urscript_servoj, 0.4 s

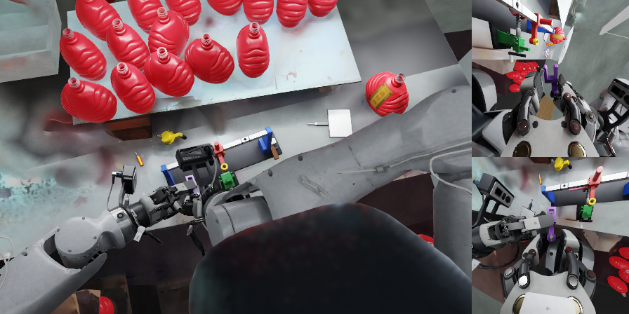R joints 30 -80 -27 -117 107 45 -35, 351 68 247, 45 28 -85, 7 -96 -28, 35. L joints 14 -25 14 -110 -71 -8 -18, 380 83 227, 32 -88 -35, 29 -26 92, 25. Camera 163 35 1042, 31 -8 -95, -26 -97 0
servoj([0.5164, -1.3911, -0.4764, -2.0343, 1.8713, 0.7906, -0.6085]) # right
rq_move(181) # right
servoj([0.2415, -0.4353, 0.2509, -1.9167, -1.2325, -0.1423, -0.3177]) # left
rq_move(203) # left

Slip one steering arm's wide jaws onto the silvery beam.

servoj([0.5665, -1.4274, -0.5251, -2.0278, 1.8943, 0.7289, -0.5801]) # right
rq_move(255) # right
rq_move(255) # left
